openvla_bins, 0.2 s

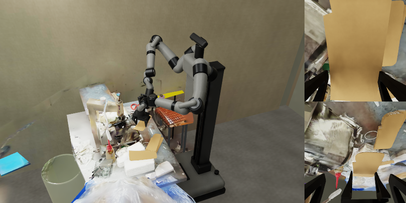R -43 43 1902, -21 98 5, 92 22 -31, 89. L -74 155 1818, -1 82 57, 94 21 -28, 67. Camera 1320, 0 -83 -56

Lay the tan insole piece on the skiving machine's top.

128 130 127 129 128 128 252 126 126 128 129 131 128 172
